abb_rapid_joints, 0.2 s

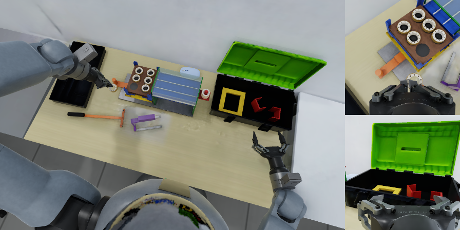R joints -93 76 59 117 18 -12 -35, 419 -331 117, 93 27 -26, 28 -96 0, 103. L joints 84 49 -17 -106 -98 19 28, 432 367 168, 22 -21 -95, -65 -76 2, 6. Camera 124 8 948, 30 8 -95, 25 -97 0
T_ROB_R: MoveAbsJ [-93.2,76.1,58.8,116.8,18.3,-11.9,-34.7], vmax, fine, tool0;
T_ROB_R: g_MoveTo 103.2;
T_ROB_L: MoveAbsJ [83.6,48.6,-17.5,-105.9,-98.3,19.1,27.8], vmax, fine, tool0;
T_ROB_L: g_MoveTo 5.7;

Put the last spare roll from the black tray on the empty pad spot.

T_ROB_L: MoveAbsJ [85.3,51.0,-21.5,-103.7,-98.8,20.5,31.2], vmax, fine, tool0;
T_ROB_L: g_MoveTo 0.0;
